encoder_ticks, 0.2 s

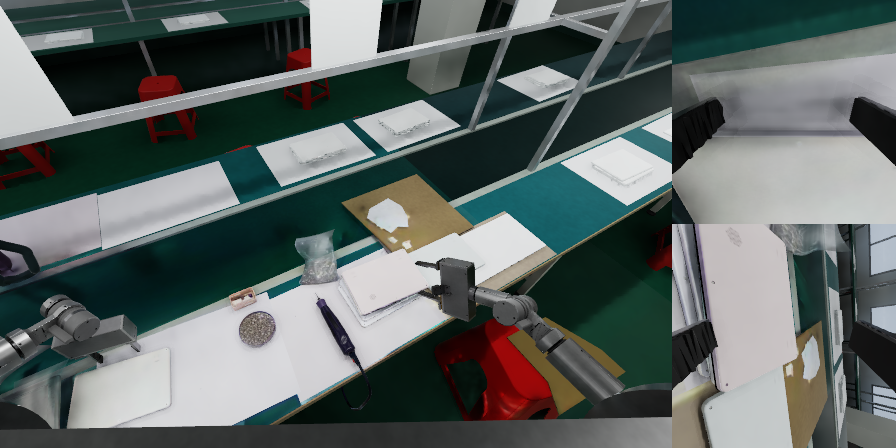R joints 101 -58 -109 -80 -123 -32 72, 592 -302 148, 59 62 -51, 56 14 82, 96. L joints 88 52 -67 -77 -31 72 -48, 416 624 20, 0 1 -100, 31 -95 -1, 96. Torso joints 252. Base. Camera 60 -2 1017, 66 -3 -75, -2 -100 2
3202,1387,807,1138,654,1685,2868,96,3049,2642,1281,1172,1691,2863,1506,96,252,0,0,2048

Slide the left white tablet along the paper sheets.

3202,1387,807,1138,654,1685,2868,96,3047,2646,1283,1181,1692,2858,1508,96,252,0,0,2048
